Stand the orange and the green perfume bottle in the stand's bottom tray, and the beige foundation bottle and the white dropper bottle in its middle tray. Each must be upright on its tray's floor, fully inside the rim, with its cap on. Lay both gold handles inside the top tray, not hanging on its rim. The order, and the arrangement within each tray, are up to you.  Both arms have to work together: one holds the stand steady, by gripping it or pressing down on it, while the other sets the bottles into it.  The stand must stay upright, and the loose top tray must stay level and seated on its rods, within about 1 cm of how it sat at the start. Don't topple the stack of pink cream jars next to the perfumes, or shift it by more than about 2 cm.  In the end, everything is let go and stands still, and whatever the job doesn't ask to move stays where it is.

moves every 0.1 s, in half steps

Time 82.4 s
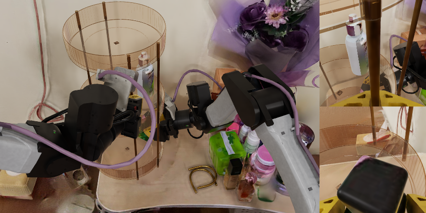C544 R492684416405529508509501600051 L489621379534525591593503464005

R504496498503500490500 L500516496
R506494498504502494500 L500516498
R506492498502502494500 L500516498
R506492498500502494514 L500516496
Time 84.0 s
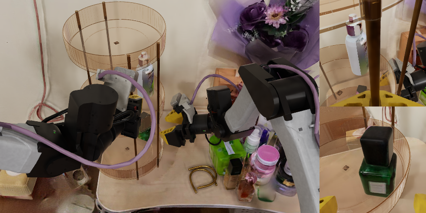C544 R507680411408531524527503596064 L489621379534525591593503464005

R550452502510542495500 L500516498
R542458493507546489500 L500516498
R541466481501552484500 L500516496
R541470483499556482500 L500516498
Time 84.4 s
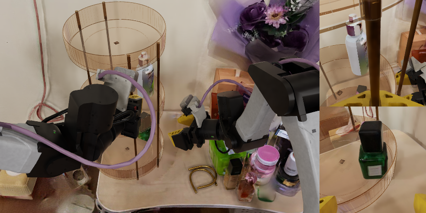C544 R513676406417536541545502589064 L489621379534525591593503464005

R539474483499558482500 L500516498
R543480483497560482500 L500516496
R545490488495554484500 L500516498
R542494495495548486500 L500516498
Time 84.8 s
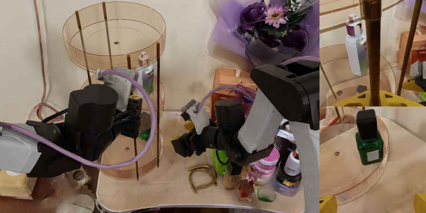C544 R517675399431545556563500578064 L489621379534525591593503464005

R542498497493544487500 L500516498
R539500489493540487500 L500516498
R542500477489546485500 L500516496
R548502466485552485500 L500516498
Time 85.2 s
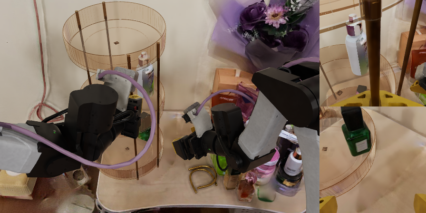C544 R520674396444551565575499566064 L489621379534525591593503464005

R555500460483560485496 L500516498
R559498459483564487500 L500516498
R567498459485568487500 L500516498
R571500456485570487500 L500516498
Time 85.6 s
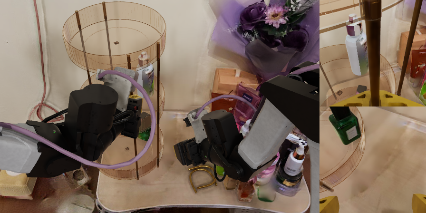C544 R523672388462558572588499547060 L489621379534525591593503464005

R575502452485572489500 L500516498
R578502448485572489500 L500516498
R584502443487572489500 L500516498
R590502439489572489500 L500516498
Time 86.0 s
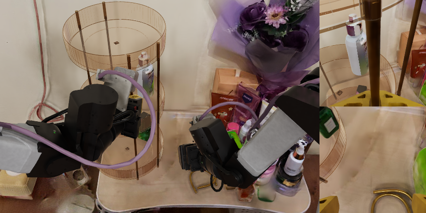C544 R527670380483563576598501521060 L489621379534525591593503464005

R595504430491572489500 L500516498
R601506426493572489500 L500516498
R606508422497570488495 L500516498
R612506419499566486495 L500516496
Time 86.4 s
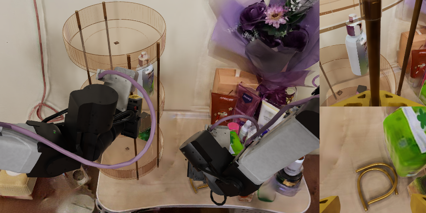C544 R534670370504567575600502493057 L489621379534525591593503464005

R603504434501554486500 L500516498
R603506438505544484500 L500516498
R604510440509534483500 L500516498
R600512438511526483500 L500516498
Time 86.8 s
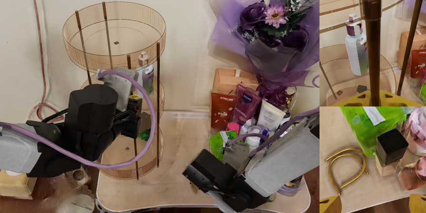C544 R545673359518568572597500476056 L489621379534525591593503464005

R577502458511520485500 L500516498
R566500477515510487500 L500516498
R559502489515504489500 L500516498
R561506489515498487500 L500516498
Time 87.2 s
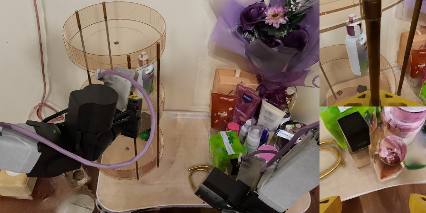C544 R553676353521566572596498474056 L489621379534525591593503464005

R548502496515496487500 L500516496
R535494505517496489500 L500516498
R525494512515498491500 L500516498
R523496516513500489500 L500516498
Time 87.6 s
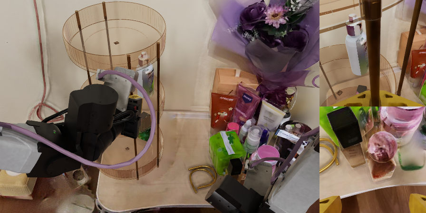C544 R555678353517564575597500477056 L489621379534525591593503464005

R521502516511502487500 L500516496
R521504514509502485500 L500516498
R521506514509500485500 L500516498
R523500510509502487500 L500516498
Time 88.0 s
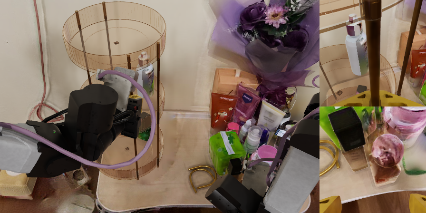C544 R555680355517563576598500479056 L489621379534525591593503464005

R525496506507502487500 L500516496
R524492504507502487500 L500516498
R526494500505504488500 L500516498
R528496498503504486500 L500516498
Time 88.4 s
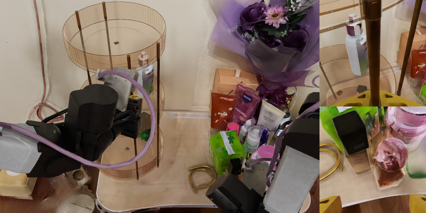C544 R554680356515561577598501479056 L489621379534525591593503464005

R530498498503504486500 L500516498
R530498498503504486500 L500516498
R530498496503504486500 L500516498
R530498496503506486500 L500516496
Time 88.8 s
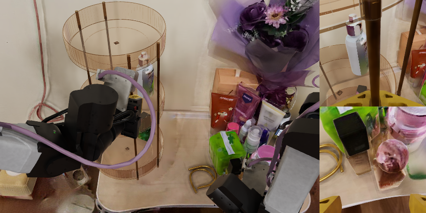C544 R554679356515561578598502480056 L489621379534525591593503464005

R530500496501506484500 L500516498
R530500496501506484500 L500516498
R530498496501506484500 L500516498
R530498496501504484500 L500516496
R528498496503504486500 L500516498
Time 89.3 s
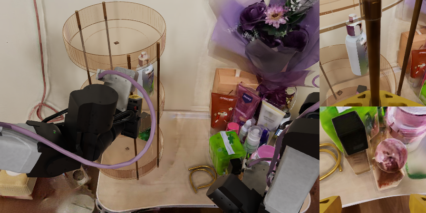C544 R554680356515561578598501480056 L489621379534525591593503464005

R528498496503506486500 L500516498
R528498496503506486500 L500516498
R528498496503506486500 L500516496
R530498498503506486500 L500516496
R530498498503506486500 L500516498
R530498496503506486500 L500516498
R528498496503506486500 L500516498
R528498496503506486500 L500516498
R530498496503506486500 L500516498
R530498498503506486500 L500516498
R530498496503506486500 L500516496
R530498496503506486500 L500516498
R530500496505514484500 L500516498
R532502496507522483500 L500516498
R532502496509530483504 L500516498
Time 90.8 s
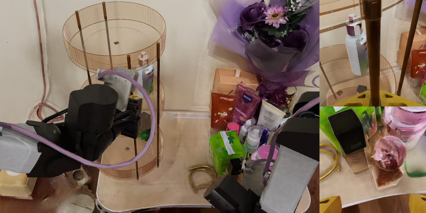C544 R554681356519561577597501476057 L489621379534525591593503464005

R532498496511534483500 L500516498
R533504507517530481500 L500516496
R532512520518524477500 L500516496
R547514516518516477500 L500516498
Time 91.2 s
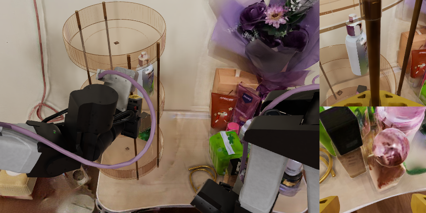C544 R554684357529558576594498466059 L489621379534525591593503464005

R549506514517510483500 L500516498
R545496515517506489500 L500516498
R539496515513502487500 L500516496
R531496514511500487500 L500516498
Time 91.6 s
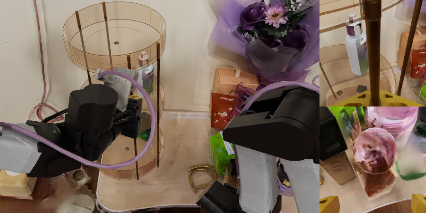C544 R557687359530556577593499464059 L489621379534525591593503464005

R527494512509500487500 L500516498
R525494510507500485500 L500516498
R527496508505500486500 L500516498
R529500506505500486500 L500516496
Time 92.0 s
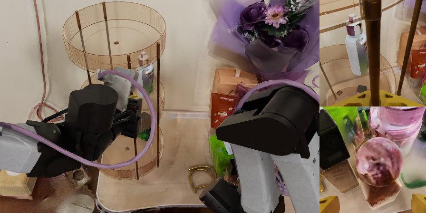C544 R557687361529553580594501465059 L489621379534525591593503464005

R528502504503498486500 L500516498
R526502504503498486500 L500516498
R524500504501498488500 L500516496
R522500504501498488500 L500516498
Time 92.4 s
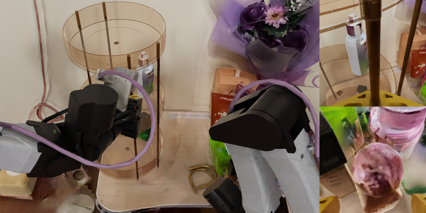C544 R559688363528552581594501467059 L489621379534525591593503464005

R522502504501498488500 L500516498
R524504500499498488500 L500516498
R524504500499500488500 L500516498
R522502500499500488500 L500516496
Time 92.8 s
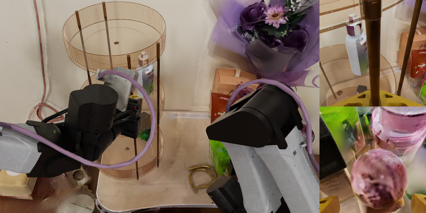C544 R559689364527551582595501468059 L489621379534525591593503464005

R522504500499500488500 L500516498
R524506498499500488500 L500516498
R522504498499500488500 L500516496
R520504500499500490500 L500516498
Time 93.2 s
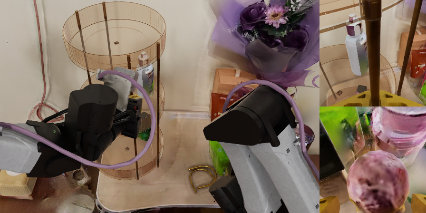C544 R559690365526551582595500470059 L489621379534525591593503464005

R520502502499500490500 L500516498
R520504500499500490500 L500516498
R520504500499500488500 L500516498
R518504503499500488500 L500516498
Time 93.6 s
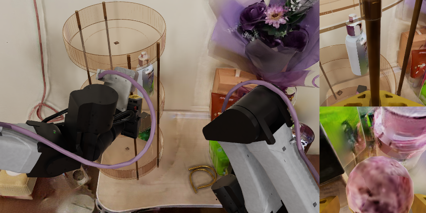C544 R560690366525550583596500471059 L489621379534525591593503464005

R518504505499500490500 L500516498
R508504503497496490500 L500516496
R498502500497490490500 L500516496
R498502498497492490500 L500516498
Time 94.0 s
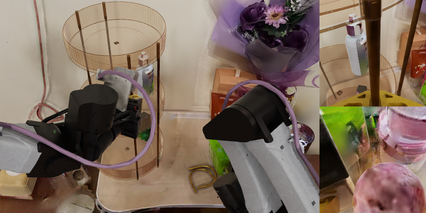C544 R559691368523550583597500474059 L489621379534525591593503464005

R506502496497496490500 L500516498
R511504493497500490494 L500516498
R513504493497500490494 L500516498
R515502493497502490489 L500516496
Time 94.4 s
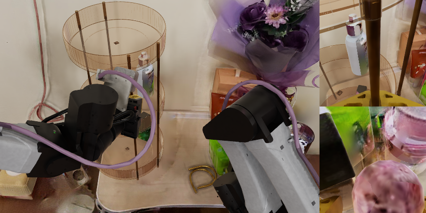C544 R558691368521551584597500476053 L489621379534525591593503464005

R515504493497502490489 L500516498
R517502493497502490489 L500516498
R517504493497502490489 L500516498
R517502493497502490489 L500516498
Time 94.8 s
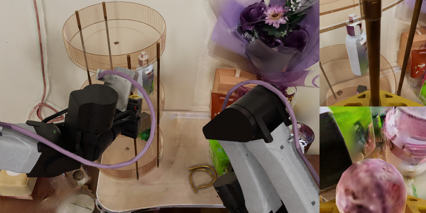C544 R558691368520551584597500476036 L489621379534525591593503464005

R515502493497502490489 L500516496
R517502493497504490489 L500516498
R517502493497504492494 L500516498
R517502493497504490494 L500516498
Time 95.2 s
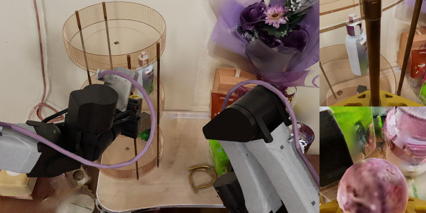C544 R558691368520551584597499477034 L489621379534525591593503464005

R527492482497512492494 L500516498
R536480471495518492504 L500516496
R530472470495520490500 L500516496
R520466470497518488500 L500516498
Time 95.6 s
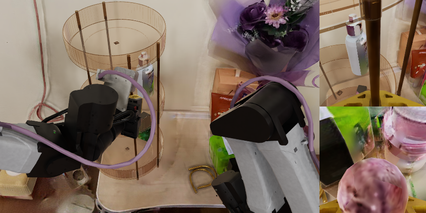C544 R557688366521553582597502474034 L489621379534525591593503464005

R510470475499516486500 L500516498
R508476475497516482500 L500516496
R504474480497516482500 L500516498
R500470480497516482500 L500516498
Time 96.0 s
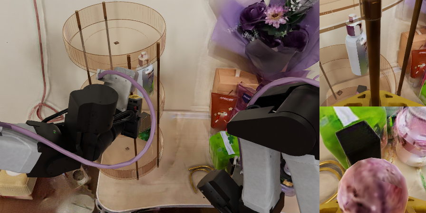C544 R550684365520555581596504473034 L489621379534525591593503464005

R487466483495512482500 L500516498
R477466486490510481500 L500516496
R491472489492508481500 L500516498
R490474501494500478500 L500516498
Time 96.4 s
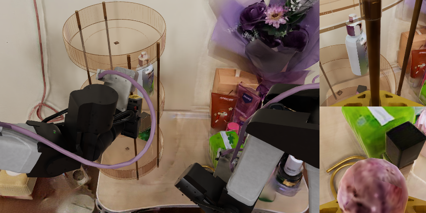C544 R541679365519558579596504474034 L489621379534525591593503464005

R487476511494490478500 L500516496
R464470525495480482500 L500516498
R457464535499474486500 L500516498
R461464541503470488500 L500516498
